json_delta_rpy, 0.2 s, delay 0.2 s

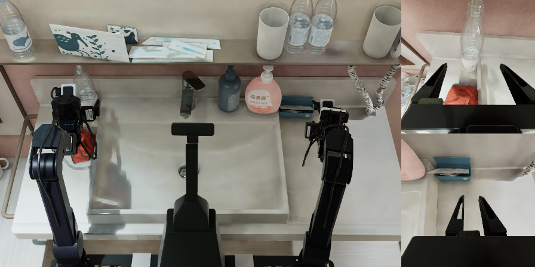R 399 -391 124, 81 -5 -59, -6 -100 0, 26. L 436 352 179, 90 5 -44, 6 -100 0, 101. Camera -498 -22 1404, 56 0 -83, 0 -100 0

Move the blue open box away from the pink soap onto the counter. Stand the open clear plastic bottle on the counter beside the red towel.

{"right": {"position": {"x": 9.7, "y": -1.5, "z": -4.6}, "rotation": {"roll": 0.2, "pitch": 0.0, "yaw": 0.1}, "grip": 0.25}, "left": {"position": {"x": -0.9, "y": -0.8, "z": 0.1}, "rotation": {"roll": -0.1, "pitch": -0.1, "yaw": -0.6}}}
